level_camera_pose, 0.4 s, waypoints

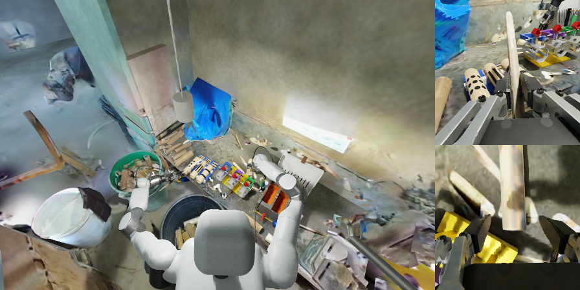R 298 1232 842, 1 93 37, 98 8 -21, 70. L -247 1175 767, 85 24 47, 49 0 -87, 15. Camera 1335, 1 74 67, 100 -1 0
R574808460501593537598508479070 L438794442585524547549500413015

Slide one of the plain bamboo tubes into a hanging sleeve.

R574826458502593537597507478070 L438794442585524547549500413000
